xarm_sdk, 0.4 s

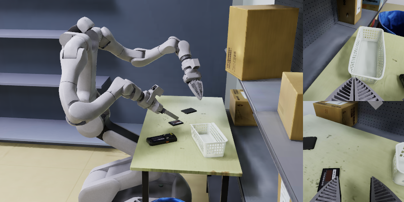R 471 -7 84, 69 42 -59, 54 -84 3, 56. L 616 33 185, 33 -66 -67, -89 -45 1, 0. Camera 537 -1764 813, -10 93 -34, 99 11 0
right.set_servo_cartesian([470.8, -7.0, 83.7, 177.2, -53.6, 34.7])
right.set_gripper_position(398)
left.set_servo_cartesian([615.8, 33.1, 185.1, 179.4, -47.7, -62.9])
left.set_gripper_position(0)

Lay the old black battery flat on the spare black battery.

right.set_servo_cartesian([412.6, -113.5, 71.6, 179.4, -53.4, 30.5])
right.set_gripper_position(394)
left.set_servo_cartesian([615.9, 33.4, 185.0, 179.4, -47.7, -62.9])
